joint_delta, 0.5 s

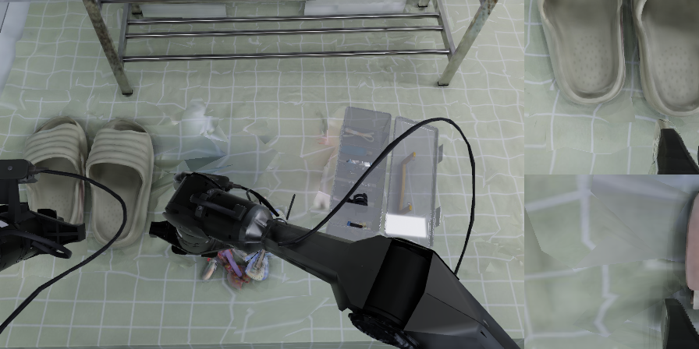R joints 60 140 -120 -2 67 70, 251 153 14, 4 8 -100, -13 -99 -9, 19. L joints 21 56 -39 -16 48 24, 237 336 168, 50 0 -86, 2 -100 1, 20. Camera 9 49 761, 45 0 -89, -1 -100 0

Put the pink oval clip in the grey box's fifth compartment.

R497499503501495497495 L500500500500500500499
